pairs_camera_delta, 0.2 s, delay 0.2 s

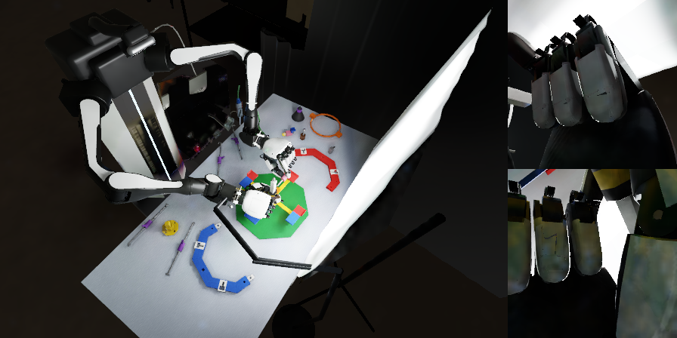R 70 90 1032, 69 -52 50, -72 -59 37, 29, tips 39 94 67, 40 40 73, 23 74 8, 39 72 -5, 53 72 -17. L 120 27 1050, 5 100 -7, 56 -9 -82, 15, tips 31 -93 69, 31 -50 72, 20 -74 9, 32 -73 -5, 47 -73 -20. Camera 1024, 0 -54 -84

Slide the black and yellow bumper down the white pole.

R: position x=+0 y=+5 z=+7 rotation rx=-0.1 ry=+0.0 rz=+0.1 grip=-29 thumb thumb_x=+0 thumb_y=+1 thumb_z=+0 index index_x=+0 index_y=+0 index_z=+0 | L: position x=+0 y=+0 z=+0 grip=-15 thumb thumb_x=+0 thumb_y=-1 thumb_z=+0 ring ring_x=+0 ring_y=+0 ring_z=+0
